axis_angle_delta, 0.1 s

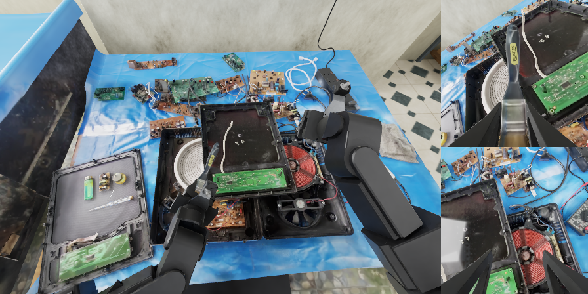R 521 -222 245, 60 -2 -80, -20 -97 -12, 59. L 393 77 158, 88 -10 -46, -29 -88 -37, 28. Base. Camera 218 26 673, 50 -1 -87, 0 -100 0

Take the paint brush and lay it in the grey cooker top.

right position: 0.3 -3.4 0.2; rotation: -0.85 -0.47 0.23 7.0; gripper: 6.0
left position: -0.9 5.2 -0.3; rotation: -0.52 0.42 0.75 7.8; gripper: 0.8
base: 0.0 0.0 0.0
